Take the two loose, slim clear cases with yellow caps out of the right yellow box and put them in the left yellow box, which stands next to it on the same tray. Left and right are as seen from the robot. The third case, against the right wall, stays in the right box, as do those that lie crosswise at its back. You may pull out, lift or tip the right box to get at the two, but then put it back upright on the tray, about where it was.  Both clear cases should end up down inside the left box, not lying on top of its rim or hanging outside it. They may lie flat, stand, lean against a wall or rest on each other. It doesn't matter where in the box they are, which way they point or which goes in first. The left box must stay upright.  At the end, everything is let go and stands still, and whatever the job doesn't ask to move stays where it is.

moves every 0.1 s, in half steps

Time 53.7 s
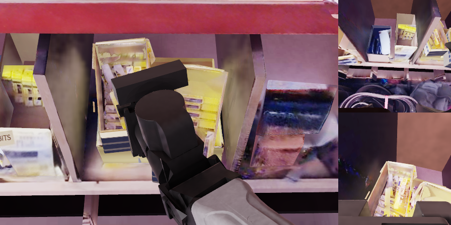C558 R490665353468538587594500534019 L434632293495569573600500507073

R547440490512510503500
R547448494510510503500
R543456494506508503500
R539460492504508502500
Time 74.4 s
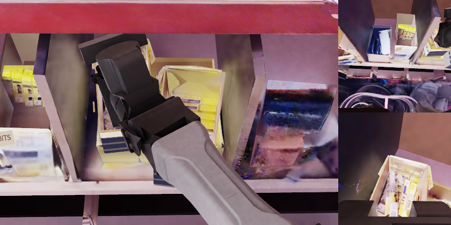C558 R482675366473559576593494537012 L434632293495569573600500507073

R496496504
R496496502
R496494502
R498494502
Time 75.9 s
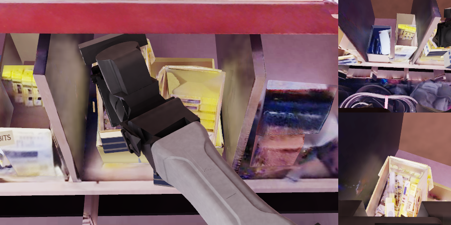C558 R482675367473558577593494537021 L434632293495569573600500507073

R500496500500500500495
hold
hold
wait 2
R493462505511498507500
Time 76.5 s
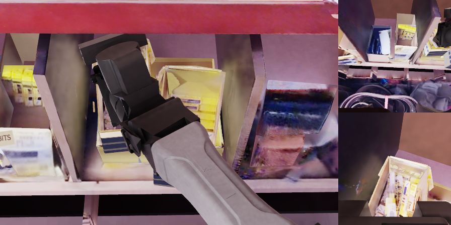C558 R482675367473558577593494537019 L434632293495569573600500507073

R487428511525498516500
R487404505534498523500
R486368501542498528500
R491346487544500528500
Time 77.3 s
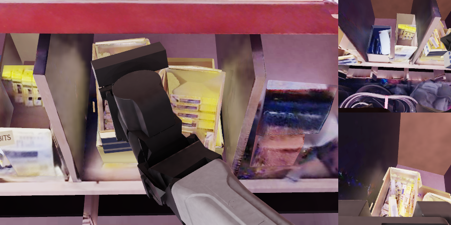C558 R484662357470539587594499533019 L434632293495569573600500507073

R542442458515536509500
R544454476511534507500
R545468488506536505500
R543476492502534504500
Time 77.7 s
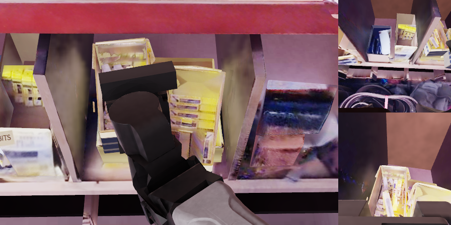C558 R489661353483537591598499519019 L434632293495569573600500507073

R537480491500532502500
R529484489498524502500
R525486490496524500500
R525484494494524499500
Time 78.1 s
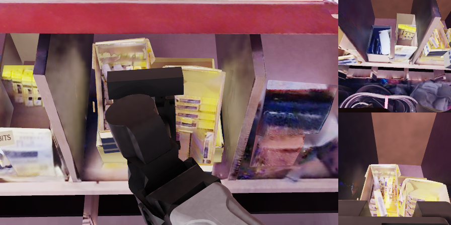C558 R493663352493539592600500507019 L434632293495569573600500507073

R526484498494526499500
R520484500494522499500
R520496502492524497500
R520508504488526495500
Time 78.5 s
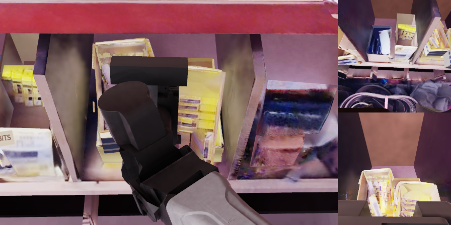C558 R494658354502539592600502497019 L434632293495569573600500507073

R516516500489520493500
R515518493491514493500
R513516487493508493500
R509510491494506495500
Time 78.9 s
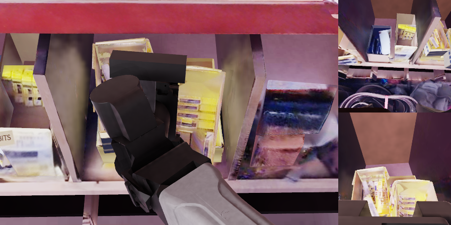C558 R496660354508542590600500491019 L434632293495569573600500507073

R507506495496504496500
R505504494496502496500
R502502496
hold
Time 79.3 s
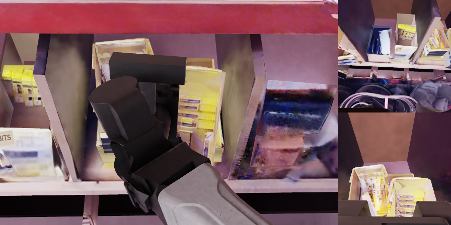C558 R496661353510544590599498490019 L434632293495569573600500507073

hold
hold
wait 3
R505514509498498500500
R508528517494496501500
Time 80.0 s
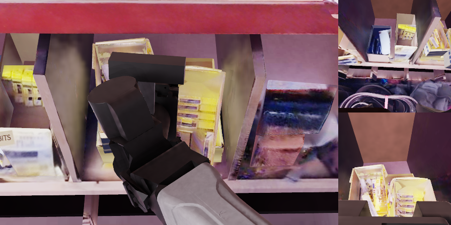C558 R496661353510544589599498490019 L434632293495569573600500507073

R510534519494494501500
R506536519492494501495
R510530519492496501495
R506520519492496503500
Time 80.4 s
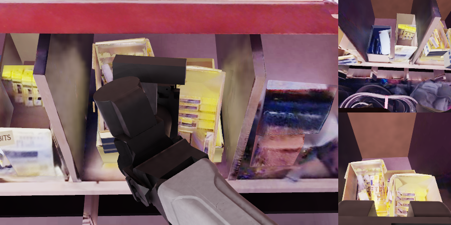C558 R497667356509547588600498491013 L434632293495569573600500507073

R503514514494496503500
R501514508494496501500
R501516506
R503520506
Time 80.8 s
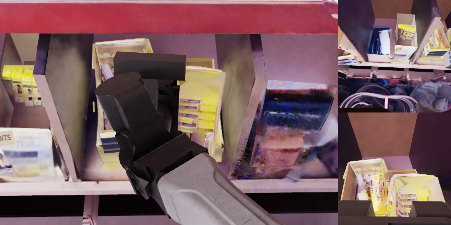C558 R497668357509548587600498491014 L434632293495569573600500507073

R503520506
R506518505
R505510507
R506510505
R506510505
R506510505
R506510505
R506510505
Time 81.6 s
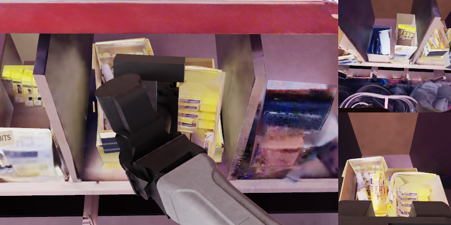C558 R496670357508549587600497492014 L434632293495569573600500507073

R506510505
R506510503
R504510500
R502510498
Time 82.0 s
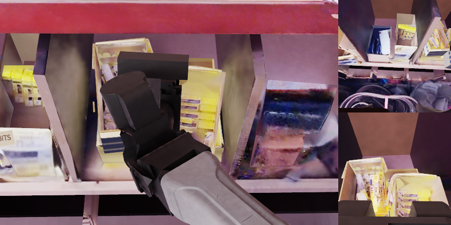C558 R497670358507549587600499492014 L434632293495569573600500507073

R502510496
R500510496
R500508496
R502500496
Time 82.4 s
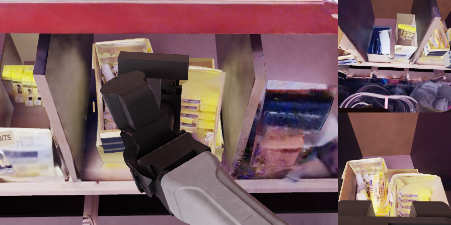C558 R497670358507549587600499492014 L434632293495569573600500507073

R502492496
R504492496498500498494
R506492497498500500494
R506496497
R505500494
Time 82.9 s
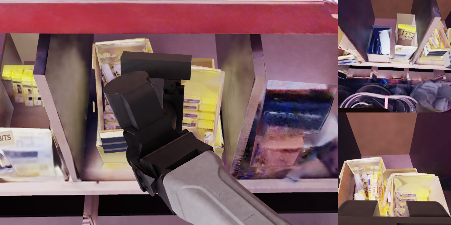C558 R498671358507550587600499492007 L434632293495569573600500507073

R501500494
R500502496
R500498500
R500496502
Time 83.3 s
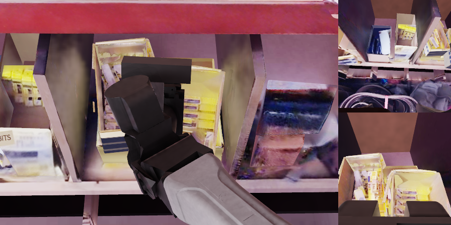C558 R498672357507551586600499493007 L434632293495569573600500507073

R500494504
R500494502
R500492502
R500492504
R500492502
R500494502
R500494502
R500494502
R500494502
R500494502
R500494502
R500494502
R500494500
R500496500
R500496500
R500496500
R500496500
R500496500
R500496500
hold
R500496500
hold
R500496500
R500496500
R500496500
R500496500502500498492
